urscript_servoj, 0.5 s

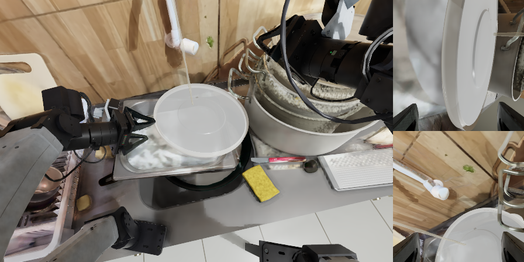R joints 10 71 69 -21 -26 37, 371 -89 487, 74 57 -35, 21 -69 -69, 69. L joints 25 64 45 -51 50 -23, 255 207 315, 53 -60 -60, 36 -48 80, 67. Camera 34 -4 716, 50 15 -86, 15 -98 -9
servoj([0.1772, 1.2453, 1.2124, -0.3695, -0.4495, 0.6449]) # right
rq_move(75) # right
servoj([0.4388, 1.1240, 0.7904, -0.8818, 0.8738, -0.4011]) # left
rq_move(81) # left

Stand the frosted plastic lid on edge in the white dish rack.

servoj([0.1262, 1.2061, 1.2401, -0.5263, -0.4128, 0.5996]) # right
rq_move(72) # right
servoj([0.4438, 1.1344, 0.7828, -0.8777, 0.9124, -0.4146]) # left
rq_move(85) # left
